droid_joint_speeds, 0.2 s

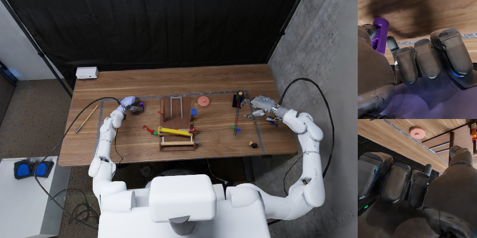R joints -71 -67 23 -83 -1 49 34, 492 -370 273, 17 37 -91, -95 -20 -26, 43, tips -65 -140 237, -61 -192 237, -27 -148 136, -6 -149 133, 15 -156 127. L joints 26 30 26 -51 34 -17 -11, 705 230 24, 13 -49 -86, 97 26 0, 20, tips -52 158 227, -52 187 228, -23 156 128, -5 159 123, 14 165 116. Camera -113 17 1304, 48 -2 -87, -4 -100 0

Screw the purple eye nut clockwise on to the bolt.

[0.00, 0.00, 0.00, 0.00, 0.00, 0.00, 0.00, 0.52, 0.000, 0.000, 0.000, 0.000, 0.000, 0.000, 0.000, 0.000, 0.000, 0.000, 0.000, 0.000, 0.000, 0.000, 0.000, 0.00, 0.00, 0.00, 0.00, 0.00, 0.00, 0.00, 0.78, 0.000, 0.000, 0.000, 0.000, 0.000, 0.000, 0.000, 0.000, 0.000, 0.000, 0.000, 0.000, 0.000, 0.000, 0.000]
